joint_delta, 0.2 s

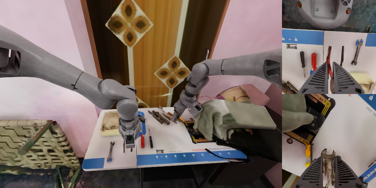R joints 50 -36 -122 -72 -83 55 -9, 618 -208 60, 18 13 -97, -59 80 0, 38. L joints -61 35 131 -127 13 11 -59, 437 84 81, 24 3 -97, -12 99 1, 15. Base. Camera 52 24 632, 84 1 -54, 0 -100 0

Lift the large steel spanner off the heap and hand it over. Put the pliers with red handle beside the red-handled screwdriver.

R500500500500500500500462 L505509529417536576499485 B500500500
